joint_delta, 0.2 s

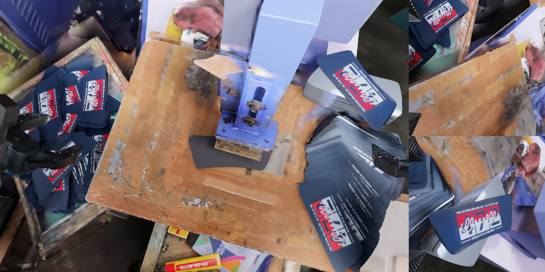R joints -4 -32 -9 -125 6 69 58, 480 -309 163, 58 38 -72, 55 -83 1, 103. L joints 24 20 32 -136 -11 59 -62, 350 382 119, 61 -28 -74, -41 -91 1, 103. Camera 171 25 841, 31 7 -95, 23 -97 0

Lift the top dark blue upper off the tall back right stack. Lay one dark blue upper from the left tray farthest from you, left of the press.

R309437660706497422538500 L500596467629491461470500
